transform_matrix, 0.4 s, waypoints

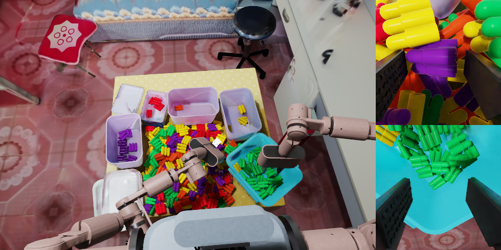R 312 -300 193, -6 1 -100, -11 -99 0, 53. L 481 -114 55, 39 -47 -79, -76 -65 1, 54. Camera 2 53 1297, 44 -2 -90, -8 -100 -1
right matrix: 0.992 -0.113 -0.065 0.312 -0.112 -0.994 0.005 -0.300 -0.065 0.002 -0.998 0.193; gripper: 0.053
left matrix: 0.518 -0.763 0.387 0.481 -0.603 -0.646 -0.468 -0.114 0.607 0.009 -0.795 0.055; gripper: 0.054

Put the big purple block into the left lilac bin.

right matrix: 0.992 -0.112 -0.065 0.312 -0.112 -0.994 0.005 -0.300 -0.065 0.002 -0.998 0.193; gripper: 0.052
left matrix: 0.517 -0.762 0.390 0.483 -0.604 -0.648 -0.465 -0.116 0.606 0.005 -0.795 0.052; gripper: 0.053
